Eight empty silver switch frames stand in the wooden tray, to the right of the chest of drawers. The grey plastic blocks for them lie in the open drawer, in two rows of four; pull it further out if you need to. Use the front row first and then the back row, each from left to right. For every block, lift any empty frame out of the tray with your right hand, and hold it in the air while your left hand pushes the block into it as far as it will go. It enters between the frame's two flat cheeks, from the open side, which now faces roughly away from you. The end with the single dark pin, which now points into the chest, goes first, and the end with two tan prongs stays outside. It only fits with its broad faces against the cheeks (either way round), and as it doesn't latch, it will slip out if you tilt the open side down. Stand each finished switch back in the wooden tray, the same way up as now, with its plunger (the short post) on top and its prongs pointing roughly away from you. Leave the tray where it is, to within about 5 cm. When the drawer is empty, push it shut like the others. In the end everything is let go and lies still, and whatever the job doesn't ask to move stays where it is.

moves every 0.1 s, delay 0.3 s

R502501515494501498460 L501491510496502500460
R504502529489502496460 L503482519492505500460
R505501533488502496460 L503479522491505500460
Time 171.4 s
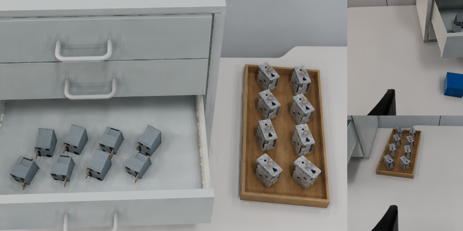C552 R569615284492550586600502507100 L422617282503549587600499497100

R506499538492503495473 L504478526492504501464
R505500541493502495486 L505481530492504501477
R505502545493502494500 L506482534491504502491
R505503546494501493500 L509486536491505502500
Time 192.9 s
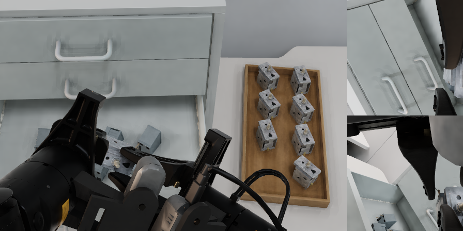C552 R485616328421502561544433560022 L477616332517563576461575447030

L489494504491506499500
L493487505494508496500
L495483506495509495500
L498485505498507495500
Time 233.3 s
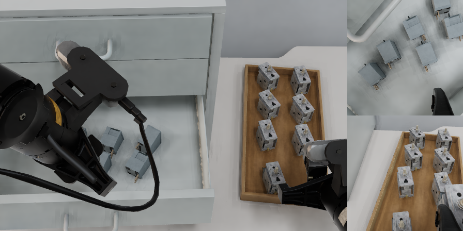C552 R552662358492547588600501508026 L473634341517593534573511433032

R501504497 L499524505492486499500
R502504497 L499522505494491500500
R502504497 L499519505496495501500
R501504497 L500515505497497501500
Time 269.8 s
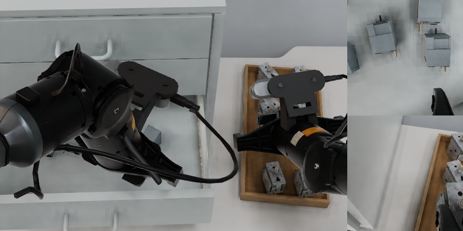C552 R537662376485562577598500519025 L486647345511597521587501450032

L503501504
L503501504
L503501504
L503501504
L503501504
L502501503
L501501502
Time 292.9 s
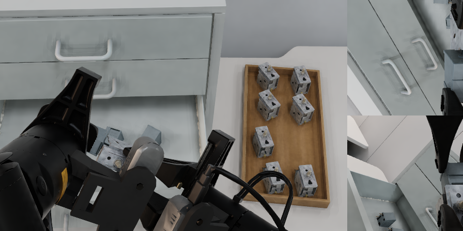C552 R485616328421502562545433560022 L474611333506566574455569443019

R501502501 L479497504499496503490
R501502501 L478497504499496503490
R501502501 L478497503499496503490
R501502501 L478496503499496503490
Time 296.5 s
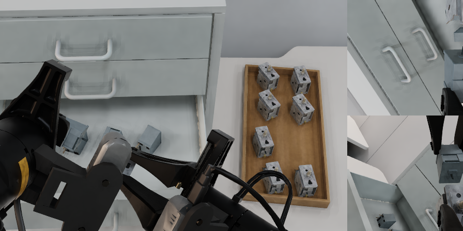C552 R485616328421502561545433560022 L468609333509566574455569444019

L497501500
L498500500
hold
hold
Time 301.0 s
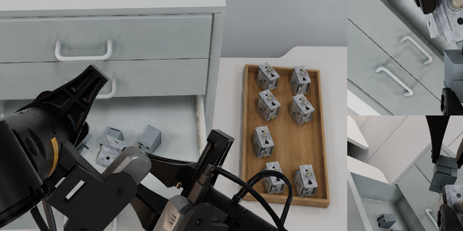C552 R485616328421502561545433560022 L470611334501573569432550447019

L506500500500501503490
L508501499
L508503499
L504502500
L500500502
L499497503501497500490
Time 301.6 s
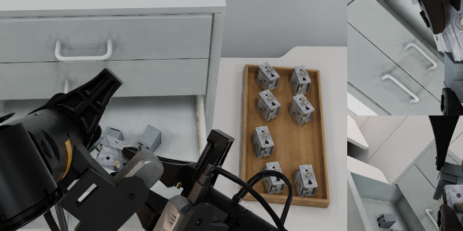C552 R485616328421502561545433560022 L473612334502573568430550449019

L500495503501497499490
L498497501502493493490
L497499499504489487490
L497500498505488485490
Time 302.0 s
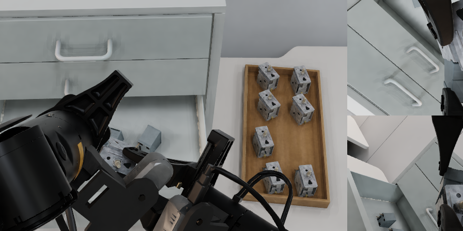C552 R485616328421502562545433560022 L474612334501573568430549449019

L496499498506489485490
L496499498505491487490
L496499497505492487490
L496498498504494491490
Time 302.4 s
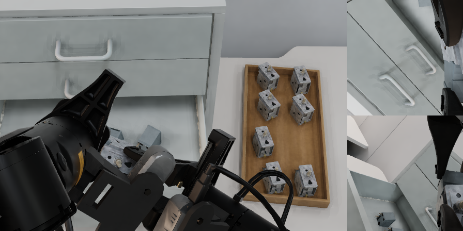C552 R485616328421502562545433560022 L475613334502572570439556444019

L497496499503496495490
L497495500502498498490
L496496500
L496496500
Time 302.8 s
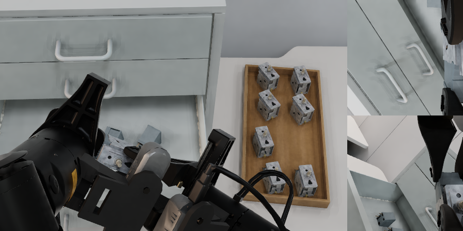C552 R485616328421502562545433560022 L475614333505569573453566441019

L496495500
L496495500
L496496500
L496496500
L496496500
L496496500
L496495500
L497496500
L498497500
L498498500
L498498500
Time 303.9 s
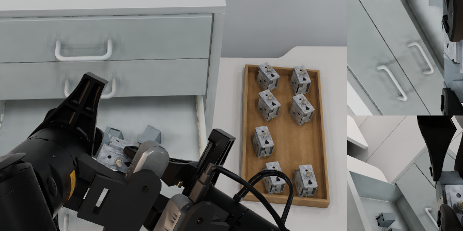C552 R485616328421502562545433559022 L474614333505568573454567441019

L498498500
L498498500
L498498500
L499498500
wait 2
L499498498
L498498495
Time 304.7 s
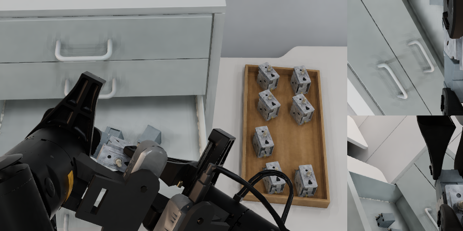C552 R485616328421502562545433559022 L474613333505568574454567441019

L498498494501499499490
L498500494
L499501496
L501501497
L503503498499501499490
L505505498498502498490
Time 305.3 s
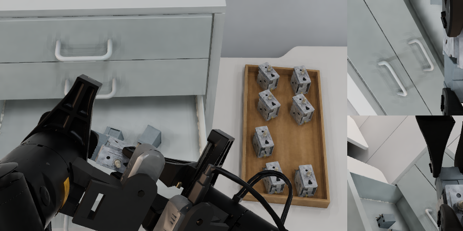C552 R485616328421502561545433559022 L474613332505567574456568442019

L508506499497504497490
L509507501497505496490
L510507501496505496490
L511507502496505496490
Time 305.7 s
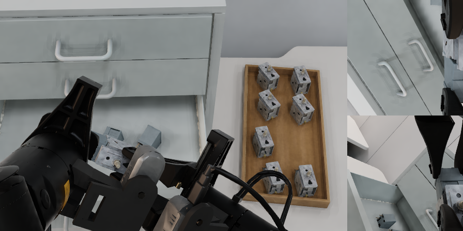C552 R485616328421502561544433560022 L474613332506567574456569442019

L510507502497505496490
L508506501498504498490
L507505501498503499490
L505504501
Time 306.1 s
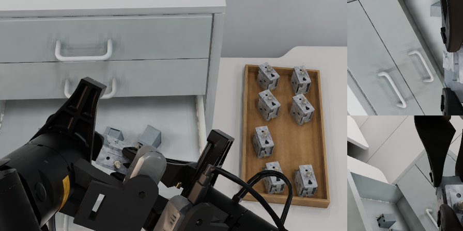C552 R485616328421502561544433560022 L476614332512568572456569442019

L505504501
L505504501
L505504500
L505503501
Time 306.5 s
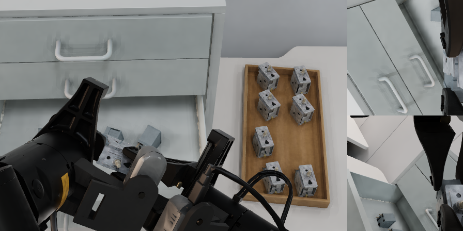C552 R485616328421502561545433560022 L477615332514569571456569442019

L504503501
L504503501
L504503501
L504503501
L504503501
L505504501
L505503501499501499515
L504503501499501499515
L503503501499500500512
L502503500
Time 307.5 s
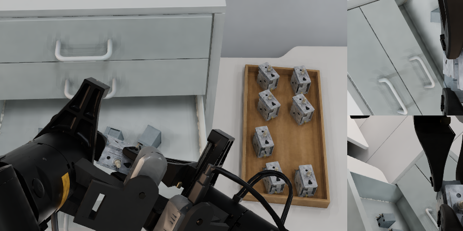C552 R485616328421502561545433560022 L477615332514569571456569442020

L501503500
L500503501
L500503501
L494503503496502499500
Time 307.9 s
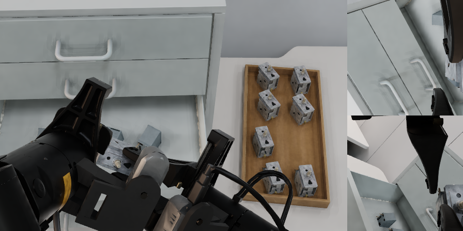C552 R485616328421502561544433560022 L478615332515569571456569443033

L487502505493505498500
L485497506493508495500
L486490506495509493500
L493490504498506494500
L499493502499504496500
L501495500500502498473
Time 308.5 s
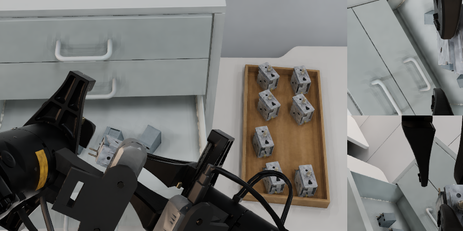C552 R485616328421502561544433560022 L473616334520573565454566440033

L501495500500501499473
L501496501500500499486
L501496501
L500497500
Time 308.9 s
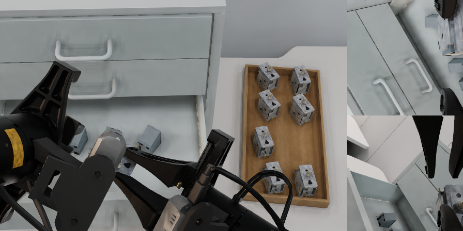C552 R485616328421502561544433560022 L472615334525574563454566441012

L500498500
L500498500
L505501500
L511504499
L514506499
L516508500
L514508501
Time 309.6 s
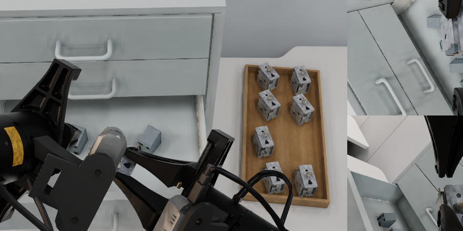C552 R485616328421502561544433560022 L473614334526573563454567441003

L513508501
L509505501
L506503501
L501501502
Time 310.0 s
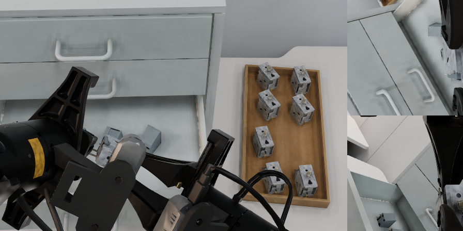C552 R485616328421502561544433560022 L477616333526573563455567441003

L498499502
L496498502
L494497502
L493495502
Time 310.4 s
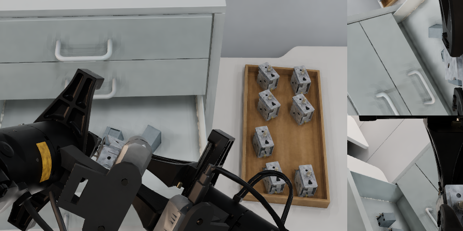C552 R485616328421502561544433560022 L477616333526573563455567441003

L492494501
L492493500
L495495500
L497497500
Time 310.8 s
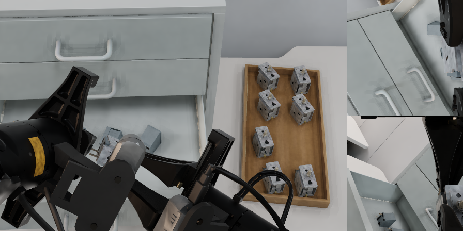C552 R485616328421502561544433560022 L476616334526573563454566441003

L498498499
L498498499
L498498499
L498498499
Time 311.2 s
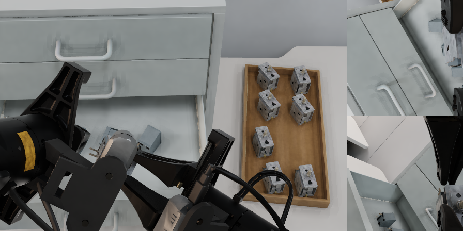C552 R485616328421502561544433560022 L474615334526573563454567442003

L499498499
L499499499
hold
hold
hold
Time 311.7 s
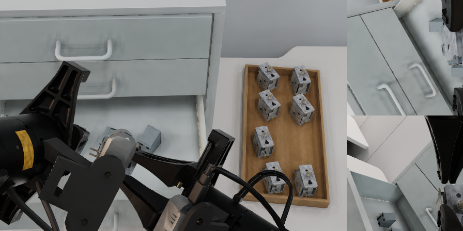C552 R485616328421502561544433560022 L474615334526573563454567442002

R510504503498501500490 L492496500
R521508506497503500490 L486493501
R529508514492508501490 L488494501500500500531
R532506521489512502490 L494496500500500500531
R532505528486515503490 L495503504498494496518
R534508532483517503490 L492507508495487492500
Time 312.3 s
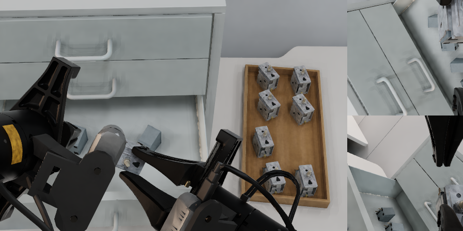C552 R489618329423504563546435560022 L472613334526573563455567441009

R524507523487512502490 L493507507495488493500
R523507523488512503490 L493510508494486491500
R526509526487513503490 L493513509493484491500
R521507521490510503490 L495513508494487492500
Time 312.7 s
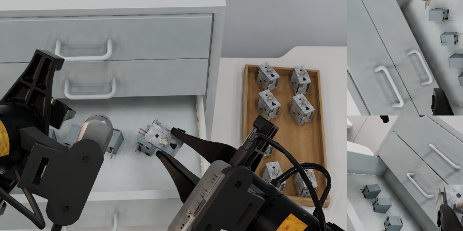C552 R497619336431510572555443561022 L469613335525573563460567438032

R524510522488512503490 L496514508494486492500
R525514524487513504490 L495514509493485491500
R522513521489511503490 L496513508494488493500
R524517522488512503490 L495513508494487492500
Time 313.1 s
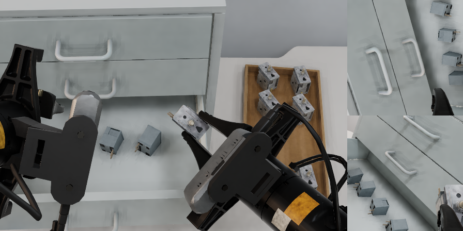C552 R505622344442518579566453559022 L467615337522575563478567429032

R526521523487513504490 L496514508494485491500
R522519520488511503490 L497512508495487492500
R524521520488512504490 L497513508495486491500
R526523521487513504490 L496513508495485491500
